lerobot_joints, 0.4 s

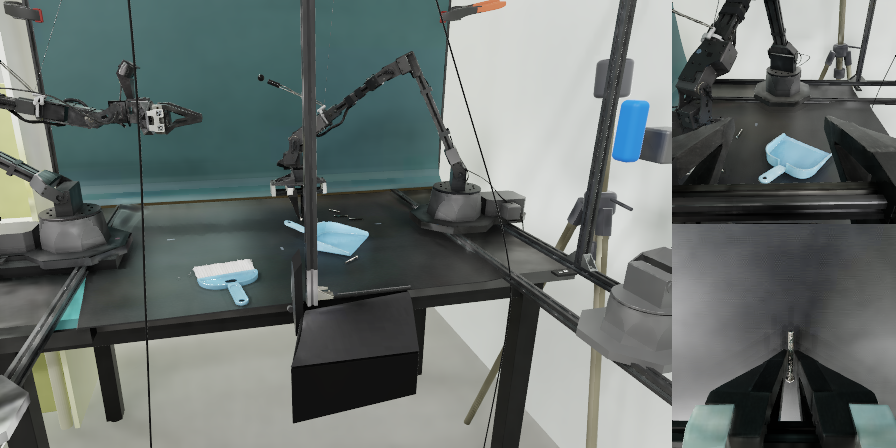R joints -22 27 10 1 54 68, 159 -72 19, -1 -1 -100, -2 -100 1, 3. L joints 1 -55 68 -1 -12 -1, 0 179 309, 1 -100 0, -100 -1 3, 65. Camera -1128 133 425, 92 -22 -32, -23 -97 0
{"right_j1.pos": -21.9, "right_j2.pos": 26.9, "right_j3.pos": 9.8, "right_j4.pos": 1.3, "right_j5.pos": 54.1, "right_j6.pos": 67.8, "right_grip.pos": 5, "left_j1.pos": 0.6, "left_j2.pos": -54.8, "left_j3.pos": 67.7, "left_j4.pos": -0.9, "left_j5.pos": -12.5, "left_j6.pos": -0.6, "left_grip.pos": 100}

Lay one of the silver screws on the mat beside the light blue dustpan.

{"right_j1.pos": -21.8, "right_j2.pos": 27.3, "right_j3.pos": 9.8, "right_j4.pos": 1.4, "right_j5.pos": 53.7, "right_j6.pos": 67.7, "right_grip.pos": 2, "left_j1.pos": 0.6, "left_j2.pos": -54.8, "left_j3.pos": 67.7, "left_j4.pos": -0.9, "left_j5.pos": -12.5, "left_j6.pos": -0.6, "left_grip.pos": 100}
